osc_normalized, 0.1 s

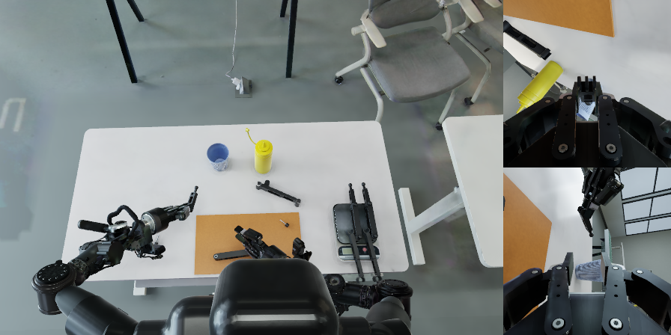R 307 46 143, 63 74 -24, 32 3 95, 36. L 408 225 101, 53 -57 -63, 23 81 -54, 21. Camera 34 -2 1272, 41 1 -91, 0 -100 -1

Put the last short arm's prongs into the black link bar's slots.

[0.000, 0.000, 0.000, 0.000, 0.000, 0.000, 0.18, -0.072, -0.102, 0.031, -0.220, 0.088, 0.104, 0.77]
